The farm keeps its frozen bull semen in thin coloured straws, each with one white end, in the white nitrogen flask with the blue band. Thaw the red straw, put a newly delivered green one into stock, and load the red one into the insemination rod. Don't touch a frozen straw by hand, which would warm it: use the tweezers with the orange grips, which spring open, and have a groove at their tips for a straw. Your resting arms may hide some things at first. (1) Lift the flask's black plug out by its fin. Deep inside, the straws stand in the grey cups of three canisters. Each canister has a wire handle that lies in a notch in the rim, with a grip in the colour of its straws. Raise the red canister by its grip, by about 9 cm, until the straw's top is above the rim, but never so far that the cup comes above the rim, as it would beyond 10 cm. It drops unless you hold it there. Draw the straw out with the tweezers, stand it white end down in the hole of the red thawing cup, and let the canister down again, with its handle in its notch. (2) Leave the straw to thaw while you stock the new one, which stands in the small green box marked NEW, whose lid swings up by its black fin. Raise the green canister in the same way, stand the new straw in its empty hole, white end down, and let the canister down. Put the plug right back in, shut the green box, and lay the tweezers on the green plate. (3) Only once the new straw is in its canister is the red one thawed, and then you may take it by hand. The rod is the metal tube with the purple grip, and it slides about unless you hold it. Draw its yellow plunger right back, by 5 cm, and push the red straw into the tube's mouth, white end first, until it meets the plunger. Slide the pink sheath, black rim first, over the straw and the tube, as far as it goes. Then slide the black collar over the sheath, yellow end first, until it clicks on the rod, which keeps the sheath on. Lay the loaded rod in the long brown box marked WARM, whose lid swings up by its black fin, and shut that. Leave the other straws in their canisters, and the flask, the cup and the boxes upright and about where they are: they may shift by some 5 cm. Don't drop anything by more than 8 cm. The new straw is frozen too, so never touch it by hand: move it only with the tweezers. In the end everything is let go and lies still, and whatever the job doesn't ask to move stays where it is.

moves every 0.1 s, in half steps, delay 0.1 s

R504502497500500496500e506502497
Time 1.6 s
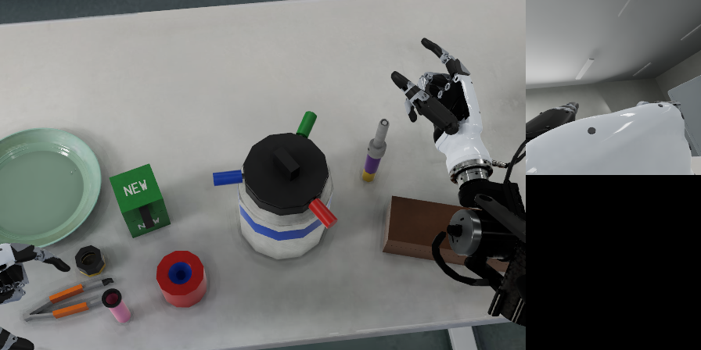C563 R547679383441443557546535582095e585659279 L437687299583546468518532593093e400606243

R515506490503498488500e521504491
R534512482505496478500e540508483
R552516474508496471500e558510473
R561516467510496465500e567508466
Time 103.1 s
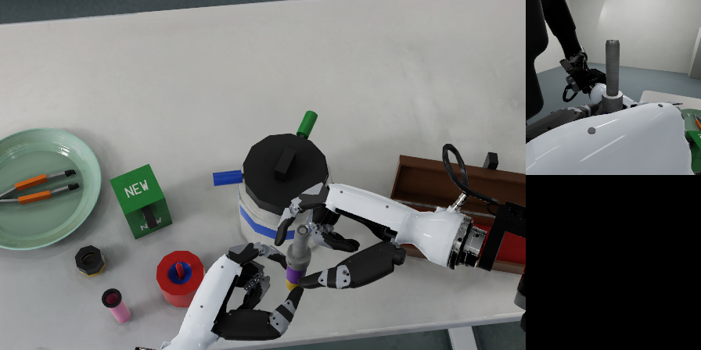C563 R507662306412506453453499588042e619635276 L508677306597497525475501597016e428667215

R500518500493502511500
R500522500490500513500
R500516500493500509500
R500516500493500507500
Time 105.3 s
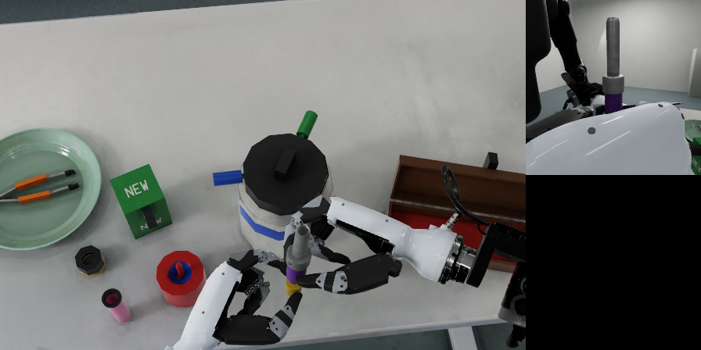C563 R507667305412490454454500589017e617643274 L508683306597496525475500597017e430668215

L500522498
L500524498
L500524498
L500522498
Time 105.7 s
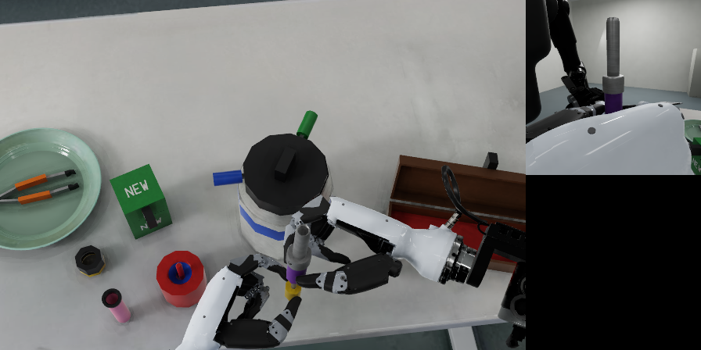C563 R507667305412490454454500589017e617643274 L508687306597496525475500597017e431668215

L500520498
L500514498
L500510498498500500528
L500506498498500500528
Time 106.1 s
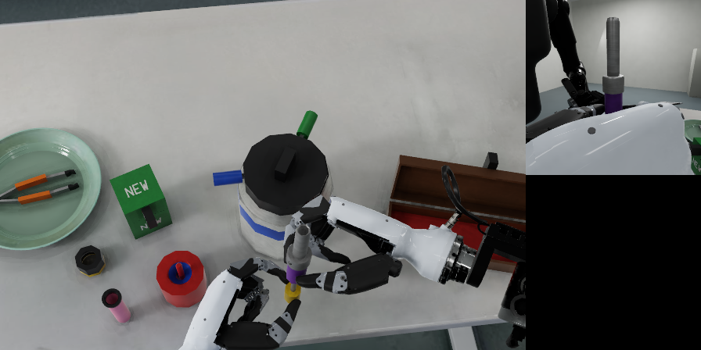C563 R507667306412490454454500589017e617643274 L508689306597496525475500597017e432669215

L500506498498500502517
R499500496 L500504500498500500505
R499500496
R499500496
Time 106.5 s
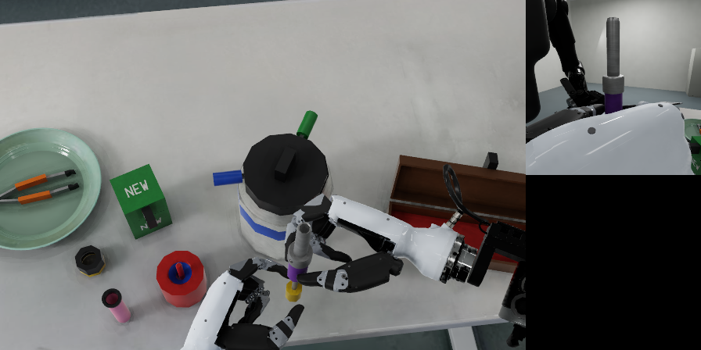C563 R507667306411490455454500589017e617643274 L508690306597496525475500597033e432669215

hold
L494502499
L488502497
L486502496
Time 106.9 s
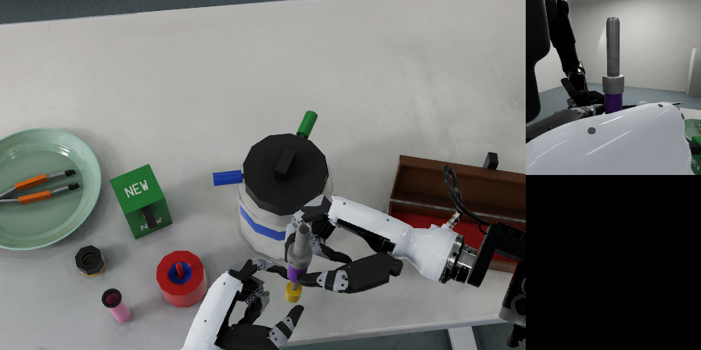C563 R507667306412490454454500589017e617643274 L508690305597496525475501597033e432669215

L486500496
L490500499
L490500499
L490500499
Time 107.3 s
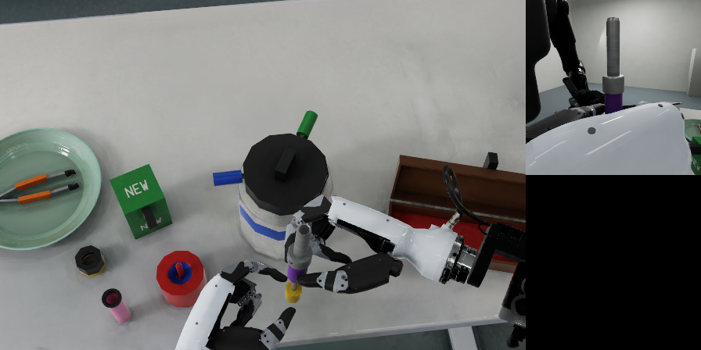C563 R507667306412490454454500589017e617643274 L506690305597496525475501597033e430668214

L490500499
L490500497
L490500497
L490500499
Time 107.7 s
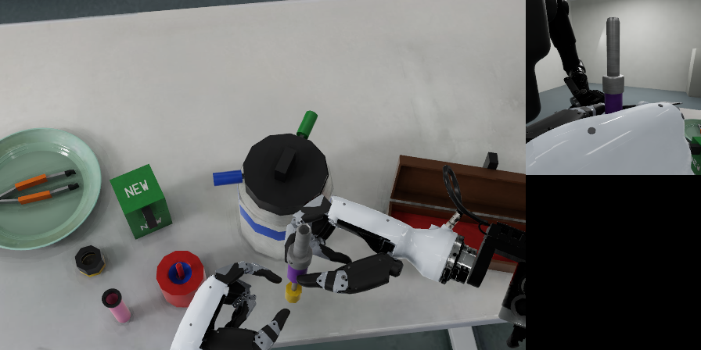C563 R507667306412490454454500589017e617643274 L504691304597496525475501597033e429667214

L492498499
L492498499
L492498499
L490500499
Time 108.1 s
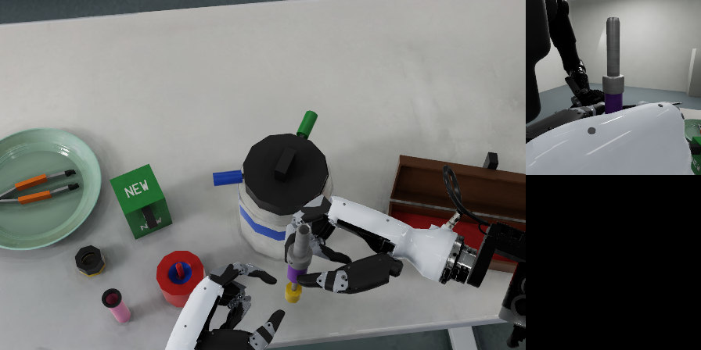C563 R507667306412490454454500589017e617643274 L502691304597496525475501597033e428667213

L492500497
L496500500
hold
hold
